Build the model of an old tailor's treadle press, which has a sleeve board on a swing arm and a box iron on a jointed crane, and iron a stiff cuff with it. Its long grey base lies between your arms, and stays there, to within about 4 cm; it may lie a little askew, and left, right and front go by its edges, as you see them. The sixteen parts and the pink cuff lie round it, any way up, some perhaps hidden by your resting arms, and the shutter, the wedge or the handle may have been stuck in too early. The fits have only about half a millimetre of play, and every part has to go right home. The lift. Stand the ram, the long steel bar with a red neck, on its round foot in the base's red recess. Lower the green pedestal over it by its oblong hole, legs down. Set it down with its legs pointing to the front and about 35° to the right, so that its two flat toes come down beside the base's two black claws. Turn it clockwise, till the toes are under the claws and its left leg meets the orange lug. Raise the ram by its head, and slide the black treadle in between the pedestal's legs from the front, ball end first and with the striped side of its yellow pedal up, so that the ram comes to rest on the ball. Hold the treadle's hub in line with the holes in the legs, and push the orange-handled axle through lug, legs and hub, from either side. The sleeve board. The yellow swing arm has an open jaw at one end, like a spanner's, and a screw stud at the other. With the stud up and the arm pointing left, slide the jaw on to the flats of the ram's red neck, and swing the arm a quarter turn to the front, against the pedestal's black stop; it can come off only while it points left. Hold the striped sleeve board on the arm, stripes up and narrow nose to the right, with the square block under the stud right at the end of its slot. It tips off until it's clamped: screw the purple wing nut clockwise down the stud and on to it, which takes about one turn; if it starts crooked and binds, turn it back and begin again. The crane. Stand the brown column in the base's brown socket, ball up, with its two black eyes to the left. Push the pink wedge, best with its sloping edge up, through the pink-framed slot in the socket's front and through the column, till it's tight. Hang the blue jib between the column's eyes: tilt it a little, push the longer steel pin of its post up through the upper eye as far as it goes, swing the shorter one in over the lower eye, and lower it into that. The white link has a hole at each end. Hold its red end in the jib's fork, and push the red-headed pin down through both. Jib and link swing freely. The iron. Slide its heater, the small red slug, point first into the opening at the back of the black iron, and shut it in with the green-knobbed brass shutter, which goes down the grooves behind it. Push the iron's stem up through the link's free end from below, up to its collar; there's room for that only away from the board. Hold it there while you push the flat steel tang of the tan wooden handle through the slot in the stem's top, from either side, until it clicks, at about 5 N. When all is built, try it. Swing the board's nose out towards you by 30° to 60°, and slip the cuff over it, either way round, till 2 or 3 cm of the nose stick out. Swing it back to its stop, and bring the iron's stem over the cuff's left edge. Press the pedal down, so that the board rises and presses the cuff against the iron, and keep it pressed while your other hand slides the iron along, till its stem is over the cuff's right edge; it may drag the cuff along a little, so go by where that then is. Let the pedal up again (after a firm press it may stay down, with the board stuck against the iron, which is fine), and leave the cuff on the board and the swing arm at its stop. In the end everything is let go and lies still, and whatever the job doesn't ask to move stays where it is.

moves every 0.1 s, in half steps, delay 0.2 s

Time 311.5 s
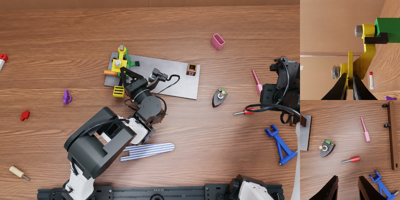C571 R584672315503589545600499493027 L477686343443499582499600501012

R498492501 L498508501497500505500
R498492501 L506518489492500507500
R500492503 L514520477494500505500
R500492503 L527518473494504505500
R500494503 L530520476494504508500
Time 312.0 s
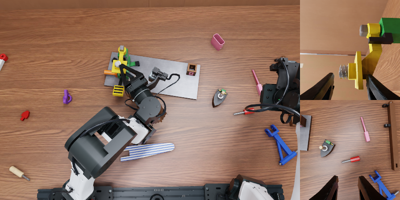C571 R583672315503589545600500494027 L478684341443498582502600504040

R500494500 L535514491488516511500
R500496500 L540510503482526516500
R501496502 L546494513487538503500
R501494502 L553476518492544488500
R501494502 L556488515487546485500
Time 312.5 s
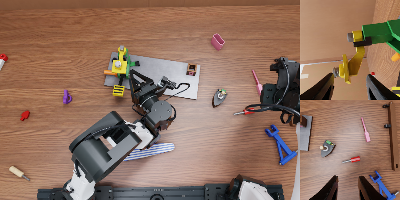C571 R583672316503589545600500494027 L486688340451503587488599490040

R501494502 L559498512483546480500
R501496502 L558504505479544476500
R500496500 L555508499476542473500
L550514491472538471500
L545520482468534472500
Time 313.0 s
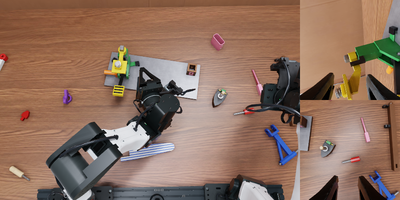C571 R584672316503589545600500494027 L494691341474521594484595474040

L537522473464528471500
L533524468462524469500
L528524459461518468500
L523528453460516469500
L515528444458510470500
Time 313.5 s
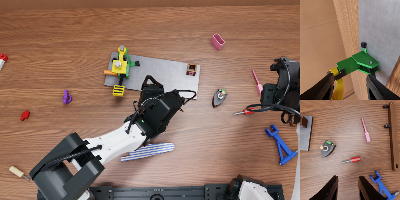C571 R583672316503589545600500494027 L498699334491549587484585450040

L511528440457508472500
L507526435457504472500
L503524431455500473500
L498522425454496474500
L495520422452494476500
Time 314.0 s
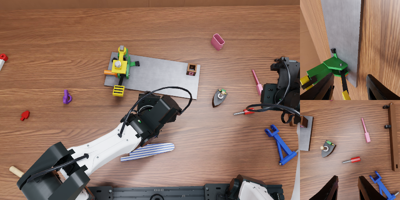C571 R583672316502589546600500494027 L497707321498574568488567427040

L493518419453490477500
L490516416453488480500
L497508442467490481500
L495504440469488482500
L485506428463486488500
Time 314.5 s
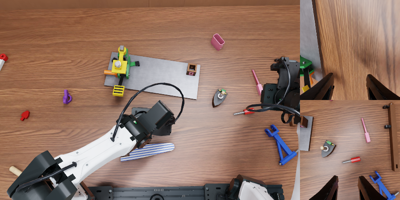C571 R583672316502589546600500494027 L492711306499590543495543410040

L488504441470488489500
L491500441468486488500
L487500437467484489500
L487500440470484489500
L492498448472484490500
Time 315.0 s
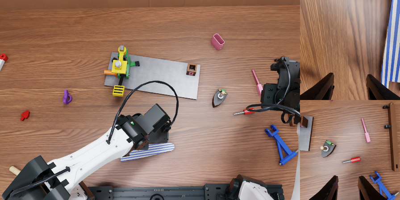C571 R583672316502589546600500494027 L488712294497597524502524403040

L489500451475486493500
L487498455476488494500
L491496465483490493500
L492498470486490493500
L491500471488492495500
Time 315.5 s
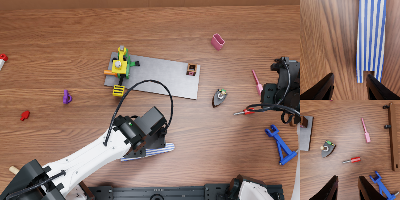C571 R583672316502589546600500494027 L487712287498599511508511401040

L486502469486492496500
L486504472487494498500
L485504471486492499500
L482506468484492500500
L485506471486492499500
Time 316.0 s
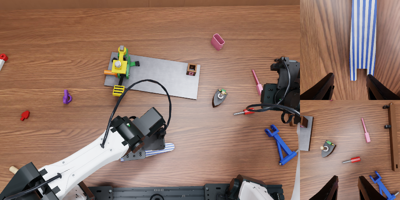C571 R583672316502589546600500494027 L487711285500600508511508401040

L489506475490494498500
L489506478492494499500
L487506479492496499500
L487506479492496499500
L487506479492498499500
